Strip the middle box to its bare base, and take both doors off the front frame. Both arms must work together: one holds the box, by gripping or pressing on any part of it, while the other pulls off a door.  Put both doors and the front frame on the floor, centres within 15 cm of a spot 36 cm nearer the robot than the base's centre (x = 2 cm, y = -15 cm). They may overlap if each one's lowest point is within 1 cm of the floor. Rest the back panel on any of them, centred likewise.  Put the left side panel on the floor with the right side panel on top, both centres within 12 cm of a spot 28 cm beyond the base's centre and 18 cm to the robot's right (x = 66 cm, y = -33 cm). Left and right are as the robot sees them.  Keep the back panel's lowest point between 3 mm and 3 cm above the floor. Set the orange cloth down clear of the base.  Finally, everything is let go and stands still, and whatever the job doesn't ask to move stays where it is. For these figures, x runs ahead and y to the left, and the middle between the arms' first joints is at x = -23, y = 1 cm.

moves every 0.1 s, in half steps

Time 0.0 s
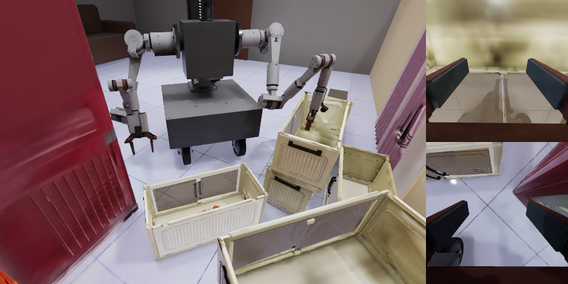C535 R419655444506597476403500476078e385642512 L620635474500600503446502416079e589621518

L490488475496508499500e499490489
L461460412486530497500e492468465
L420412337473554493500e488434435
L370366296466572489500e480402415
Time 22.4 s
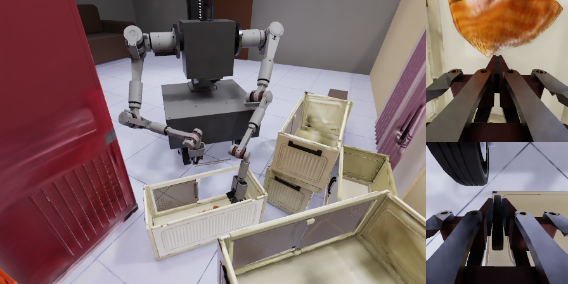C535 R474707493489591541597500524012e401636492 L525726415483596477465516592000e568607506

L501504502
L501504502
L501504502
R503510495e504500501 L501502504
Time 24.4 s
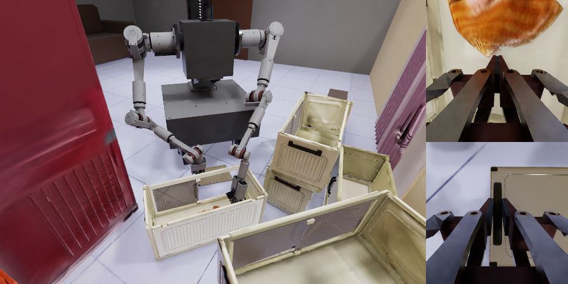C535 R477724484491590542597499524012e410636492 L525726415483596477465516592000e568607506

L501504504
L501504504
L501504502
L501504502
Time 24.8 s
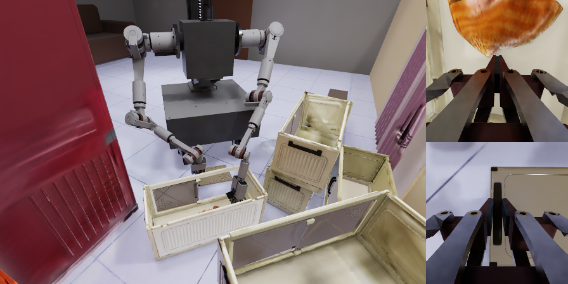C535 R477724484491590542597499524012e410636492 L525726415483596477465516592000e568607506

L501502504
R500500500500500502519 L501504504
R500500500500498502519 L501504502
R500500500500500500516 L501502502
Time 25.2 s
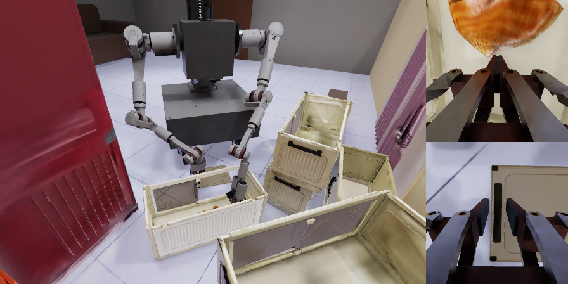C535 R476725484489591541597500524026e410636492 L525726415483596477465516592000e568607506

L501504502
L501504502
L501502504
L501504504
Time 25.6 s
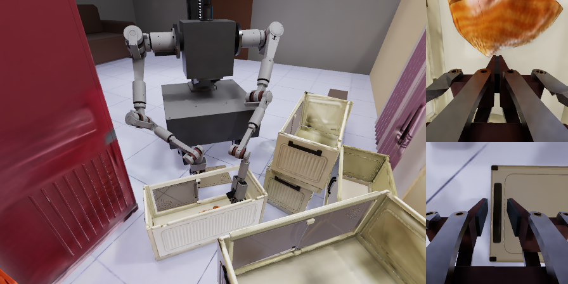C535 R476725484489590541597500524029e410636492 L525726415483596477465516592000e568607506

R501488496 L501504504
R502478492 L501504502
R502474492 L501504502
R502472492 L501502504
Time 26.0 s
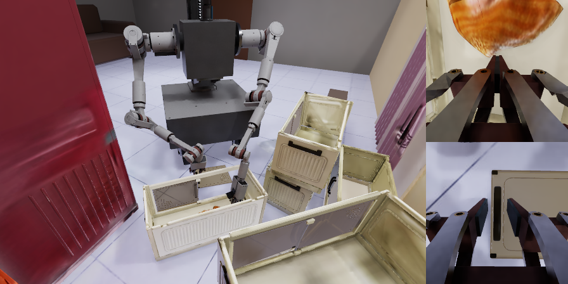C535 R476721484489590542597500524029e409636491 L525726415483596477465516592000e568607505

R502472490 L501504504
R502472490 L501504502
R501484494 L501504502
R500496498 L501504502
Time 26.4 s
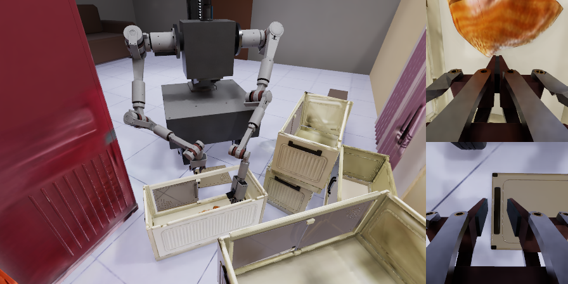C535 R476717483489590542597500524029e409635490 L525726415483596477465516592000e568607505

L501502502
L501504504
L501504504
L501502502
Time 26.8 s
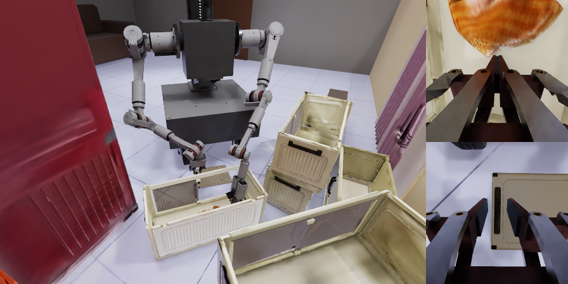C535 R476717483489590542597500524029e409635490 L525726415483596477465516592000e568607505

L501504504
L501504504
L501504502
L501504502
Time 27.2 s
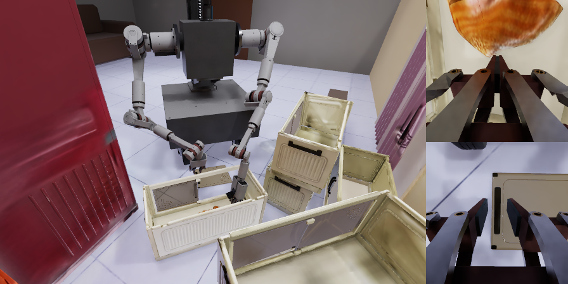C535 R476717483489590542597500524029e409635490 L525726415483596477465516592000e568607506

L501502502
L501504504
L501504504
L501504504
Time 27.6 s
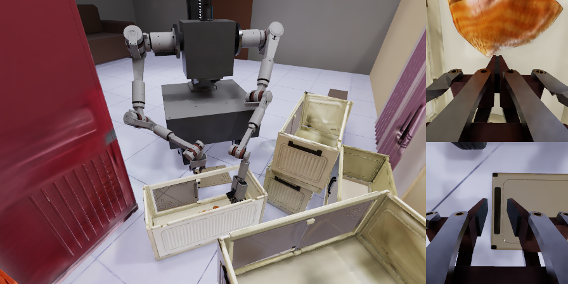C535 R476717483489590542597500524029e409635490 L525726415483596477465516592000e568607506

L501504502
L501504502
L501504504
R501498488494500499500e494500499 L501502504
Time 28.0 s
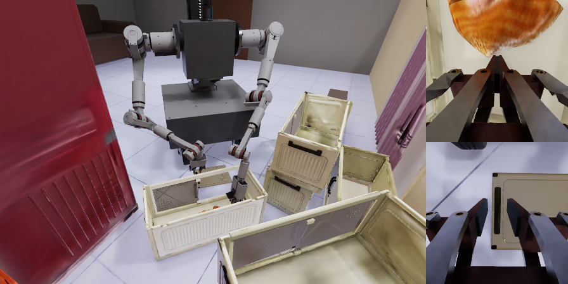C535 R476717483489590542597500524029e409635490 L525726415483596477465516592000e568607505

R499494456480498497500e481498493 L501504502
R495484420465496493500e464494489 L501504502
R495468391453496488500e448492485 L501502504
R497448375446496486500e438490484 L501504504
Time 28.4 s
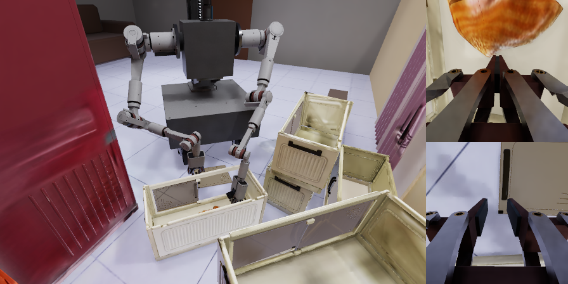C535 R476711464495599514597501526029e400634488 L525726415483596477465516592000e568607506

R499428374440494485500e436486484 L501504502
R504414387443494481500e436486486 L501504502
R503412408451494483500e443486490 L501504504
R503424433462494488500e456488493 L501502504
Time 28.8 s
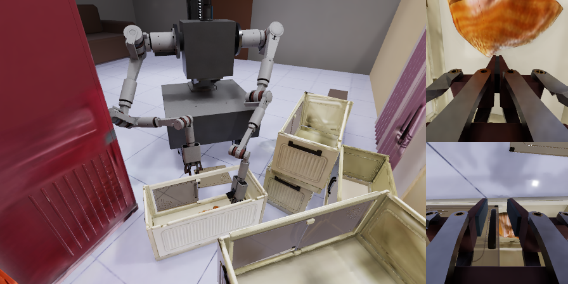C535 R477694441507596475595500530029e389631485 L525726415483596477465516592000e568607506

R503454466479496493500e474492496 L501504502
R499482487493500496500e488496499 L501504502
R499496498 L501502502
L501504502
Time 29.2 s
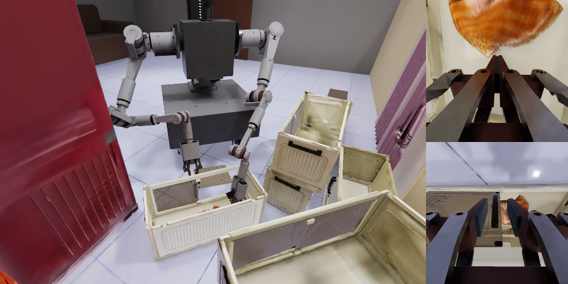C535 R477690438510594468595500530029e386630484 L525726415483596477465516592000e568607506

L501504504
L501502504
L501504502
L501504502
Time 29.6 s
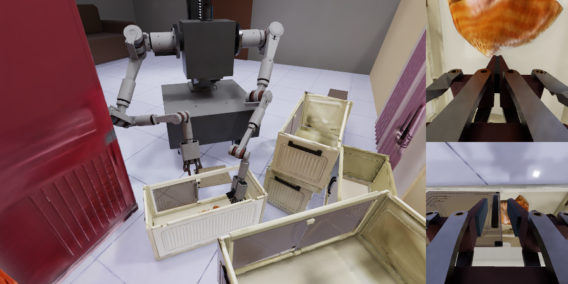C535 R477690438510594468595500530029e386630484 L525726415483596477465516592000e568607506

L501502502
L501504502
L501504502
L501502504
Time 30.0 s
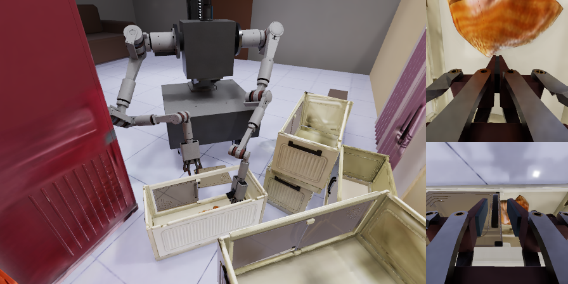C535 R477690438510594468595500530029e386630484 L525726415483596477465516592000e567607505

L501504504
L503504503
hold
L501504504
R505526489e504506509 L501504502
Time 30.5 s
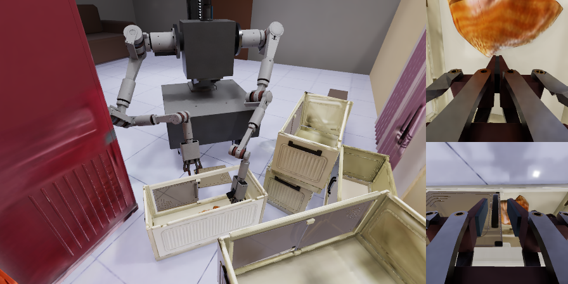C535 R478691437510594468595500530029e386631485 L525726415483596477465516592000e568607506

R506574467e513518524 L501504502
R503586464e514518526 L501502504
R499548489e507510514 L501504504
R500510500 L501504502
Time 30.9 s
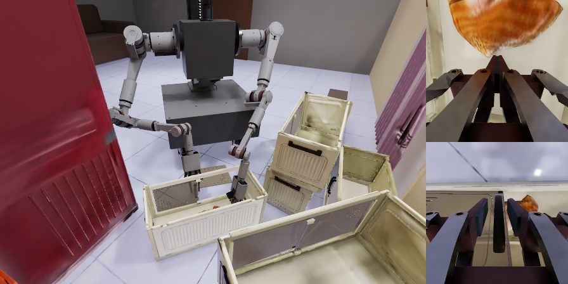C535 R478702431510594467595500530029e388633488 L525726415483596477465516592000e568607506

L501502502
L501504502
L501504504
L501504504
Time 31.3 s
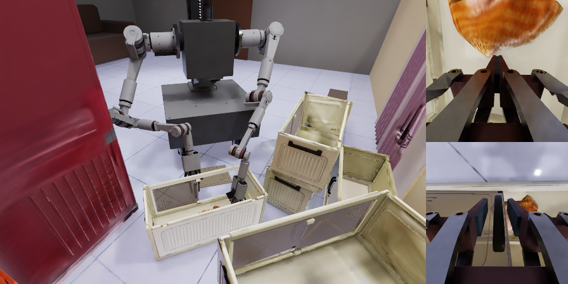C535 R478702431510594468595500530029e388633488 L525726415483596477465516592000e568607506

L501504502
L501502502
L501502502
L501504504
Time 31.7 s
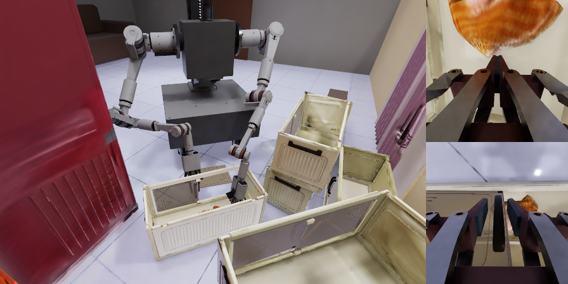C535 R478702431510594468595500530029e388633488 L525726415483596477465516592000e568607506

L501504504
L501504502
L501504502
L501504504
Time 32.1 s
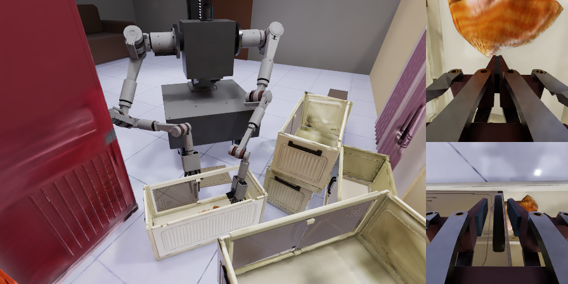C535 R478702431510594468595500530029e388633488 L525726415483596477465516592000e568607505

L501504504
L501502502
L501502502
R500500500500502500471 L501504504
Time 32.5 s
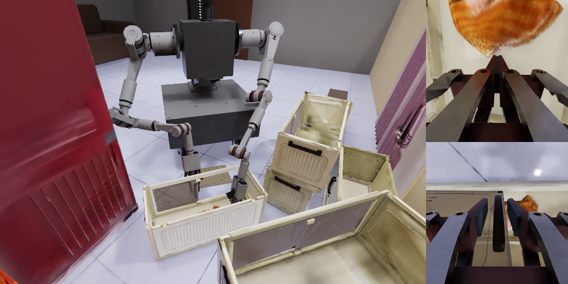C535 R478702431510594468595500530024e388633488 L525726415483596477465516592000e568607506

R500500500500500500471 L501504502
R500500500500500500482 L501504502
R500500500498500500489 L501502504
R500500500500500500489 L501502504
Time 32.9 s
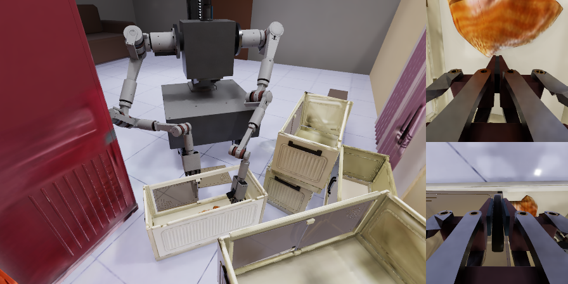C535 R478702432510594467595500530012e388633488 L525726415483596477465516592000e568607506

R500500502500500500489 L501504502
L501504502
L501504502
L501504502
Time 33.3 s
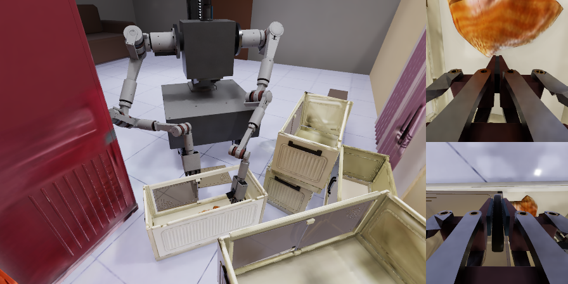C535 R478702432510594467595500530012e388633488 L525726415483596477465516592000e568607505

L501502502
R500500502 L501502502
R499500506 L501504504
R498500510 L501504504
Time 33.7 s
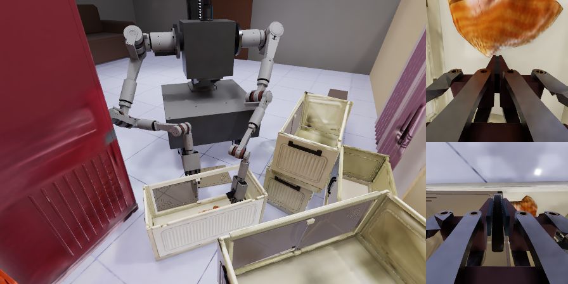C535 R478702432510594467595500530012e388633488 L525726415483596477465516592000e568607506

R498500510 L501504502
R496500509 L501504502
R495500513 L501502502
R495498513 L501502504
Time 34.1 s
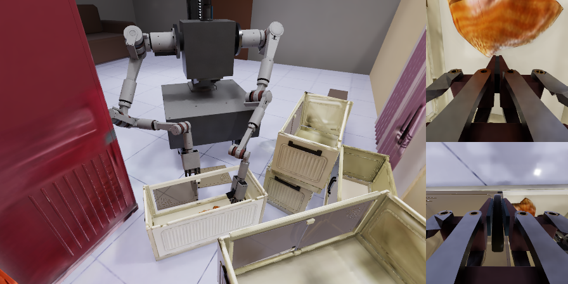C535 R478702435511594467595500530012e387634489 L525726415483596477465516592000e568607505

R497498514 L501504504
R497498512 L501504502
R495498511 L501504502
R496498507 L501504502
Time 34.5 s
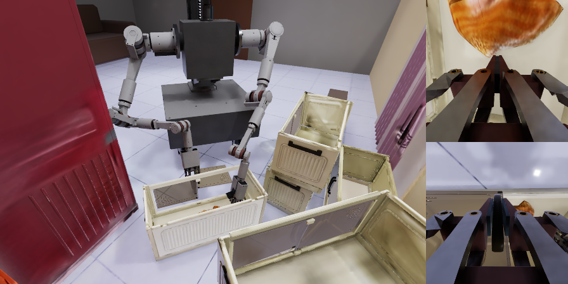C535 R477702437511594467595500530012e385634490 L525726415483596477465516592000e568607506

R498488508 L501502502
R495478511 L501502504
R495474511 L501504504
R499484506 L501504502
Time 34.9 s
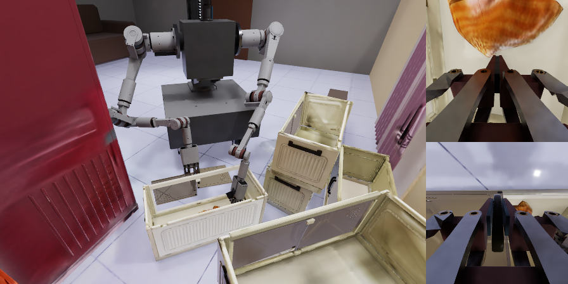C535 R476698439510594467595500530012e385634490 L525726415483596477465516592000e568607506

R500494502 L501504502
L501504502
L501502502
L501502504
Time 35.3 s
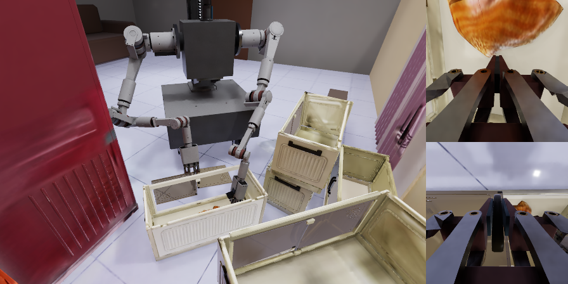C535 R476697440511594467595500530012e384634490 L525726415483596477465516592000e568607505

L501504504
L501504502
L501504502
L501504502
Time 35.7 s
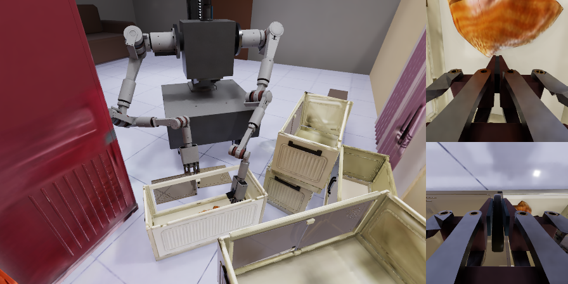C535 R476697440511594467595500530012e384634490 L525726415483596477465516592000e568607506

L501502502
L501502504
L501504504
L503504503
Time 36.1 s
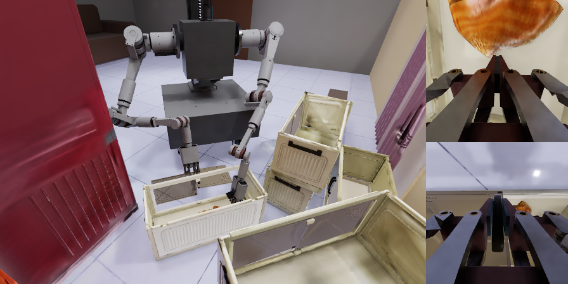C535 R476697440511594467595500530012e384634490 L525726415483596477465516592000e568607506

hold
R497510512506502501490e507500498 L501504502
R491532545523504508490e516502496 L501504502
R482552586542506513490e526502494 L501502502
R480554619554506516490e533502494 L501504504
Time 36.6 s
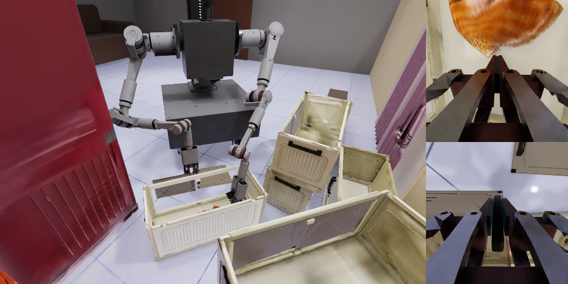C535 R473705454503599490596500527012e388634490 L525726415483596477465516592000e568607505

R477540632560504517490e536502495 L501504504
R481520642563504518490e540502496 L501504502
R485498626558504515490e538502495 L501504502
R492486597547502512490e530500495 L501502502
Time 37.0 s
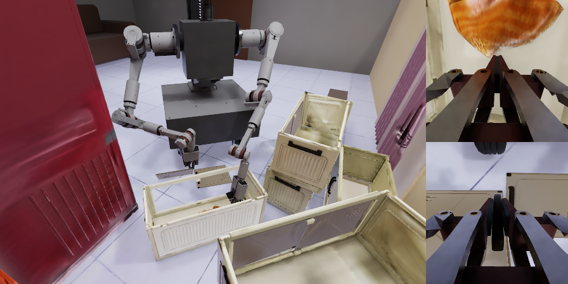C535 R468708482491594533597500524012e395635489 L525726415483596477465516592000e567607505

R496488557529500507490e519500497 L501504504
R501494519510500502490e508500500 L501504504
L501504502
L503504503
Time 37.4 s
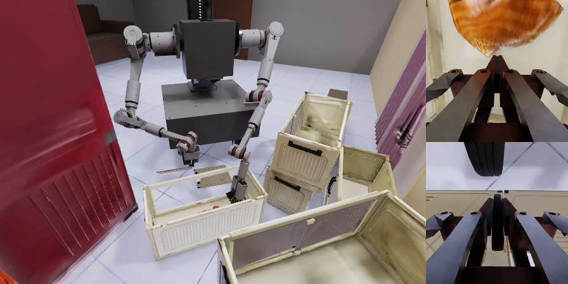C535 R468707487489590541597500524012e397635489 L525726415483596477465516592000e568607505

L501502504
L501504504
L501504502
L501504502
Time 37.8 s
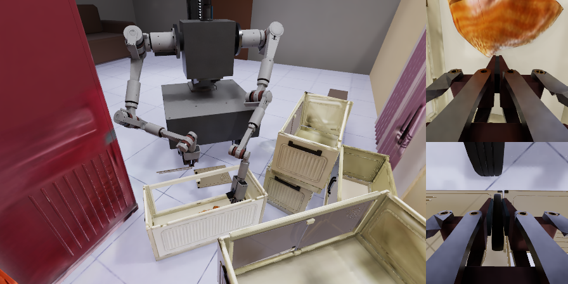C535 R468707487489590541597500524012e397635489 L525726415483596477465516592000e568607506

L501504504
L501502504
L501504502
L501504502
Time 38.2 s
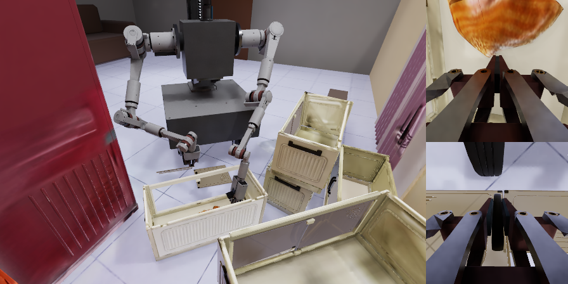C535 R468707487489590541597500524012e397635489 L525726415483596477465516592000e568607505

hold
L503504503
L501504502
L501502502
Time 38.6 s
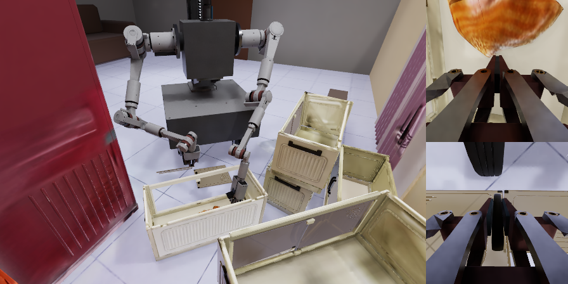C535 R468707487489590541597500524012e397635489 L525726415483596477465516592000e568607505

L501502504
R501510494e504500501 L501504504
R509536480e516502502 L501504502
R515564467e530502504 L501504502
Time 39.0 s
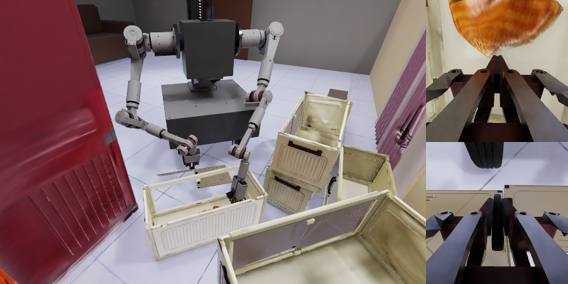C535 R469712484489590541597500524012e399635489 L525726415483596477465516592000e568607506

R511576464e536502503 L501504502
R505570472e532502504 L501502502
R500500500500500500490 L501502504
R500500500500500500490 L503504505
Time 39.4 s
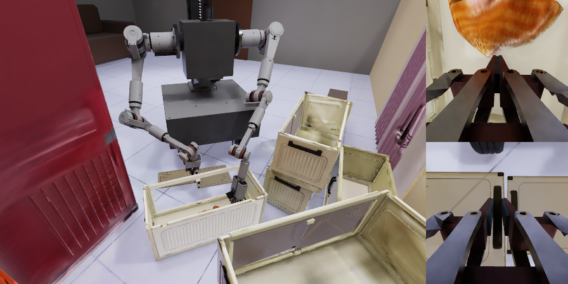C535 R470717481489590542597500524012e403635489 L525726415482596477465516592000e568607506

R509518488497498495490 L501504502
R497506495 L501504502
L501504502
L501504502
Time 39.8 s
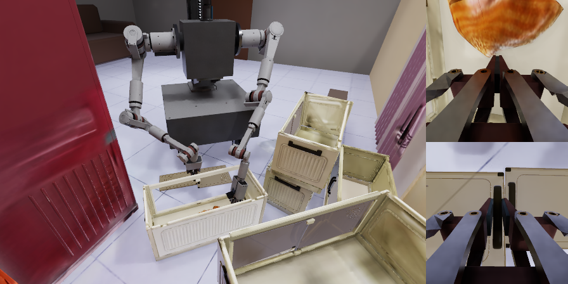C535 R471719480490591541597500524012e404635489 L525726415483596477465516592000e568607505

L501502504
L501504504
L501504502
L501502502
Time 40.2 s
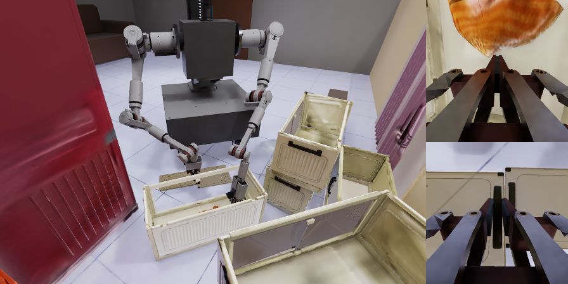C535 R471719480490591541597500524012e404635489 L525726415483596477465516592000e568607506

L501504504
L501504504
L501502502
L503504503
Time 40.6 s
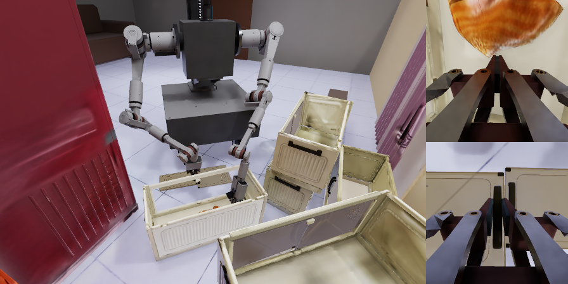C535 R471719480490591541597500524012e404635489 L525726415483596477465516592000e568607506

L501504502
R500512498e503502503 L501504502
R498536491e511502505 L501504504
R497540489e514502503 L501502504
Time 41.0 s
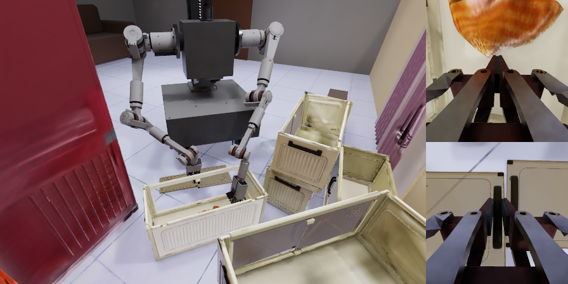C535 R471722478490591541597500524012e405635489 L525726415483596477465516592000e568607505

R497518495e508500502 L501502502
R500504500 L501504502
L501504502
L501504504
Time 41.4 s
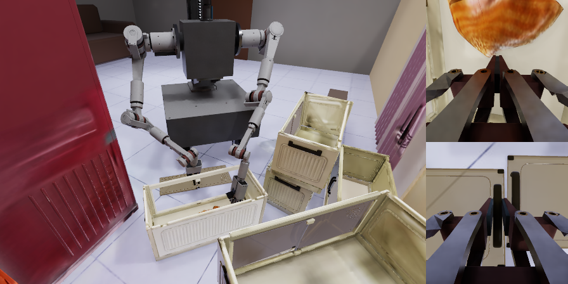C535 R471724477490591541597500524012e406635489 L525726415483596477465516592000e568607505

L501504504
L501504502
L501504502
L501502502
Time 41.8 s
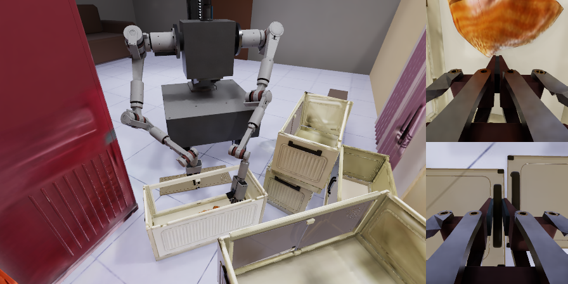C535 R471724477490591541597500524012e406635489 L525726415483596477465516592000e567607505

L501504504
L501504504
L501502502
L501504502
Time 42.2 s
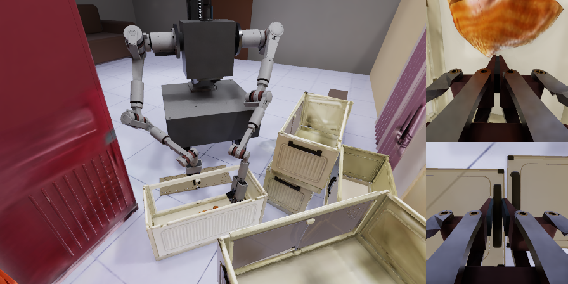C535 R471724477490591541597500524012e406635489 L525726415483596477465516592000e568607506

L501504504
L501504504
L501504502
L503504503
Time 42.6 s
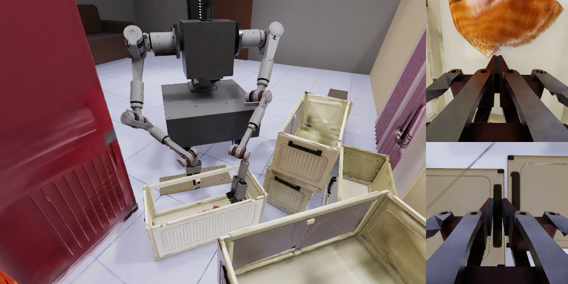C535 R471724477490591541597500524012e406635489 L525726415483596477465516592000e568607505

R500500500500500500514 L501502504
R498500500500500502513 L501502504
R498500500500500502511 L501504502
L501504502
